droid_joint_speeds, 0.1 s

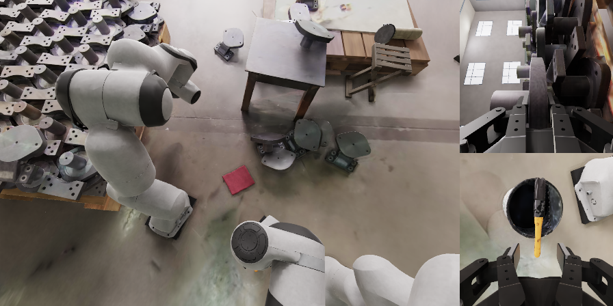R joints -52 27 144 -143 -8 104 75, -19 -40 278, -11 -29 -95, -32 -90 31, 47. L joints 4 16 15 -130 120 113 -108, 542 749 278, 31 95 -1, -2 -1 -100, 20. Camera 34 100 960, 31 14 -94, 40 -92 0

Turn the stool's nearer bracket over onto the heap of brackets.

[0.00, 0.00, 0.00, 0.00, 0.00, 0.00, 0.00, 0.45, 0.01, 0.02, -0.02, 0.00, -0.01, 0.00, 0.00, 0.42]
